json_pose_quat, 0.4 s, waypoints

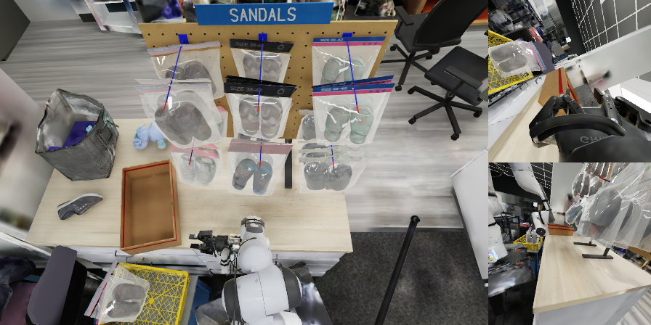R 429 181 171, 41 91 4, 35 -20 92, 60. Camera 10 -1 1447, 48 -12 -87, -35 -94 -6
{"arm": {"position": [0.429, 0.181, 0.171], "rotation": [0.005, 0.280, 0.632, 0.722], "gripper": 0.060}}

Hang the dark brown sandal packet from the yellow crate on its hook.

{"arm": {"position": [0.416, 0.339, 0.112], "rotation": [0.044, 0.254, 0.656, 0.709], "gripper": 0.061}}
